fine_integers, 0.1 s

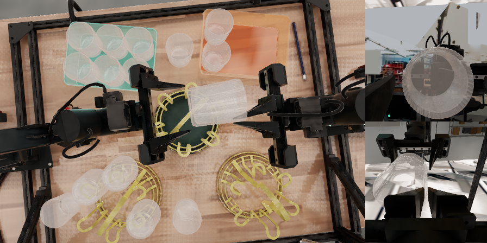R 10 -99 332, 0 99 14, -100 0 0, 4. L 43 3 329, 2 -92 39, -100 -2 0, 79. Camera 0 9 799, 4 -1 -100, -11 -99 1
985,-9944,33153,-11047,11110,12729,421,4273,253,32873,9228,-9034,13860,7879

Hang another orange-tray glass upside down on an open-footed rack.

977,-9952,33161,-11041,11127,12715,0,4230,-568,32806,9283,-8903,14043,7980
